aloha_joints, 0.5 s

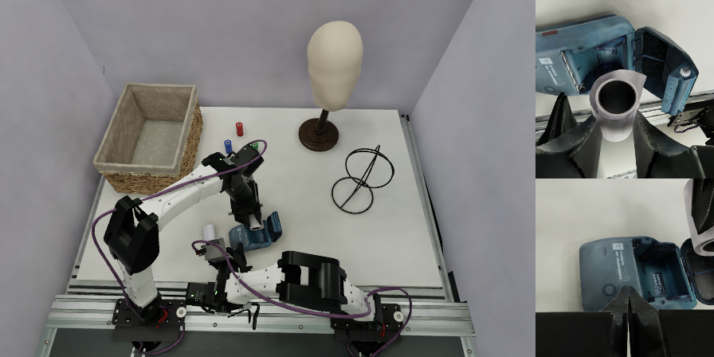R joints 86 124 76 -35 79 55, 184 60 58, 98 -3 -20, 6 -89 45, 0. L joints -40 106 88 -61 13 -51, 240 15 115, 1 -29 -96, 16 -94 29, 26. Camera -134 -28 991, 51 1 -86, 2 -100 0
[-0.705, 1.852, 1.543, -1.056, 0.225, -0.890, 0.27, 1.500, 2.162, 1.327, -0.615, 1.375, 0.968, 0.00]

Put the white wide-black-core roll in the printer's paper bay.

[-0.720, 1.898, 1.481, -1.014, 0.267, -0.941, 0.09, 1.492, 2.193, 1.313, -0.605, 1.276, 0.976, 0.00]
